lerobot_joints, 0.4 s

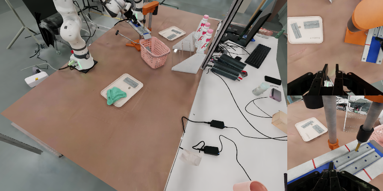R joints 31 4 38 -135 -83 151 111, 259 21 216, 61 35 -71, 50 -87 0, 0. L joints -16 -32 -23 -131 -11 101 -10, 286 254 397, 1 0 -100, -40 -92 0, 23. Camera 845 -1154 858, -22 54 -81, 90 44 5
{"right_j1.pos": 31.0, "right_j2.pos": 4.4, "right_j3.pos": 38.1, "right_j4.pos": -134.6, "right_j5.pos": -82.8, "right_j6.pos": 151.3, "right_j7.pos": 110.6, "right_grip.pos": 0, "left_j1.pos": -16.3, "left_j2.pos": -32.2, "left_j3.pos": -22.8, "left_j4.pos": -131.5, "left_j5.pos": -11.4, "left_j6.pos": 100.8, "left_j7.pos": -9.6, "left_grip.pos": 26}

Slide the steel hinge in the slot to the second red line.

{"right_j1.pos": 31.4, "right_j2.pos": 4.8, "right_j3.pos": 37.8, "right_j4.pos": -133.7, "right_j5.pos": -77.6, "right_j6.pos": 144.5, "right_j7.pos": 112.6, "right_grip.pos": 0, "left_j1.pos": -16.3, "left_j2.pos": -32.2, "left_j3.pos": -22.8, "left_j4.pos": -131.5, "left_j5.pos": -11.4, "left_j6.pos": 100.8, "left_j7.pos": -9.6, "left_grip.pos": 25}
